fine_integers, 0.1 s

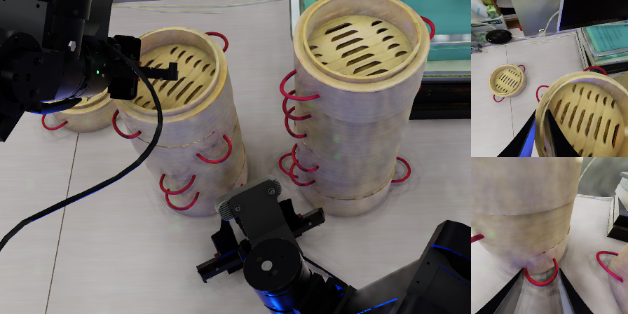R 337 70 24, 85 43 -29, 45 -89 1, 41. L 408 186 232, 63 -11 -77, -17 -99 0, 15. Camera 1 0 725, 50 10 -86, 3 -100 -9
33654,7047,2365,-22658,-5504,-16769,4078,40826,18575,23248,28877,-2439,10412,1518

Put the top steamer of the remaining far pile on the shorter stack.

33664,7034,2361,-22658,-5503,-16769,3102,40924,18716,23352,28972,-2430,10335,3680
